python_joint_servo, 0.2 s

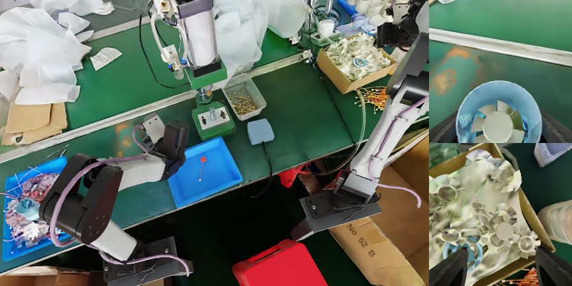R joints -41 123 111 -52 -11 -20, 415 -631 156, 46 -15 -88, -32 -95 0, 53. L joints -39 99 39 15 -51 -37, 361 182 89, 84 32 -45, 35 -94 -1, 51. Camera -110 30 809, 46 -3 -89, -26 -96 -10
right.servo_j([-0.721, 2.152, 1.945, -0.900, -0.193, -0.353])
right.gripper.move(0.053)
left.servo_j([-0.689, 1.723, 0.674, 0.257, -0.885, -0.651])
left.gripper.move(0.051)

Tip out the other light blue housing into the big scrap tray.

left.servo_j([-0.708, 1.712, 0.660, 0.245, -0.896, -0.635])
left.gripper.move(0.044)
